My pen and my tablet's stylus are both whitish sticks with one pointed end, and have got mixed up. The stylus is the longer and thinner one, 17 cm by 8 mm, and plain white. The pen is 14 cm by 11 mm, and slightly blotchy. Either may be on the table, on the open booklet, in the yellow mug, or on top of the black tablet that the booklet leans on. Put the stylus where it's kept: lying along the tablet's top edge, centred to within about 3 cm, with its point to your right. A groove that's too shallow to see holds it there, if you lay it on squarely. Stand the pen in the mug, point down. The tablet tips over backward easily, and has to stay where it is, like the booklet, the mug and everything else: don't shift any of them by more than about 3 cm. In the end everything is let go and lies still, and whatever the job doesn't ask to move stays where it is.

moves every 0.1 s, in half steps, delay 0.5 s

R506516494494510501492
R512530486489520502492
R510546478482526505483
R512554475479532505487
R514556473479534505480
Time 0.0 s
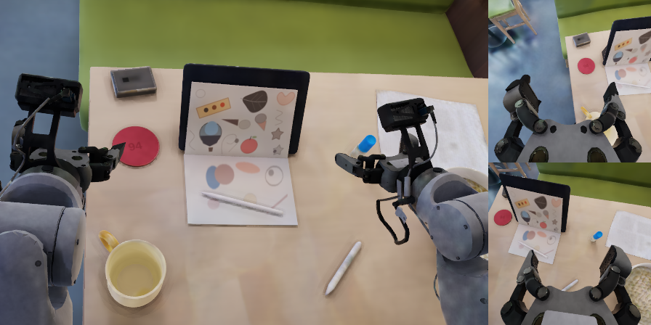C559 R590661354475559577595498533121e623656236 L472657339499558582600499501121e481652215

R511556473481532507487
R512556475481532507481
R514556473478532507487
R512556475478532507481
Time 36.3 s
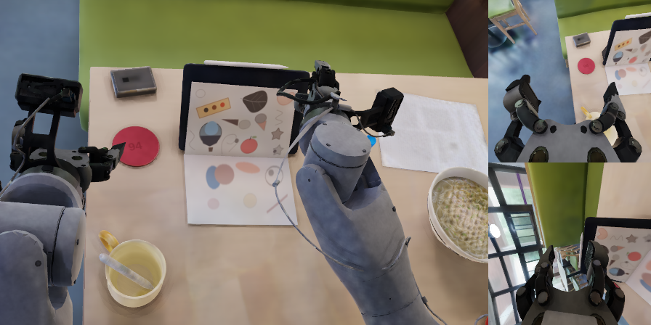C559 R567654383513537592505592462060e599653260 L472657339499558582600499501120e481652215

done
